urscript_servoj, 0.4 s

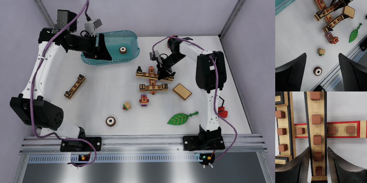R joints 14 128 100 -62 -45 -72, 378 -106 56, -18 69 -70, 97 2 -23, 31. L joints -8 88 98 -64 37 4, 325 162 297, 38 -66 -65, -51 -74 45, 63. Camera -165 17 872, 48 0 -88, -1 -100 -1
servoj([0.2454, 2.2375, 1.7530, -1.0884, -0.7888, -1.2480]) # right
rq_move(162) # right
servoj([-0.1355, 1.5415, 1.7073, -1.1125, 0.6442, 0.0741]) # left
rq_move(69) # left

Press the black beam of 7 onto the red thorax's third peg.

servoj([0.2532, 2.2597, 1.7864, -1.1260, -0.8004, -1.2750]) # right
rq_move(204) # right
